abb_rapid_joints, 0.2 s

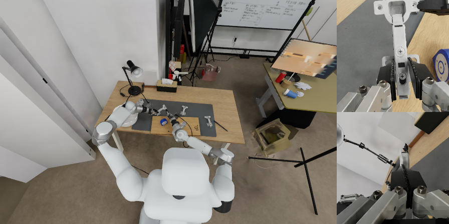R joints -9 67 -46 82 113 27 10, 701 112 141, 86 52 -4, 25 -47 -85, 2. L joints -37 -46 94 -60 -84 6 47, 693 193 116, 38 -67 -63, -86 -51 3, 16. Camera -124 51 1162, 62 3 -79, 7 -100 2
T_ROB_R: MoveAbsJ [-9.3,67.4,-45.7,82.0,112.8,26.5,9.7], vmax, fine, tool0;
T_ROB_R: g_MoveTo 1.8;
T_ROB_L: MoveAbsJ [-37.2,-46.4,93.7,-59.7,-84.1,6.1,46.9], vmax, fine, tool0;
T_ROB_L: g_MoveTo 15.8;

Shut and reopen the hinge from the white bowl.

T_ROB_R: MoveAbsJ [-5.3,66.5,-50.9,82.6,104.6,26.8,14.5], vmax, fine, tool0;
T_ROB_R: g_MoveTo 0.0;
T_ROB_L: MoveAbsJ [-37.1,-46.4,93.8,-59.8,-84.1,6.1,47.1], vmax, fine, tool0;
T_ROB_L: g_MoveTo 0.0;
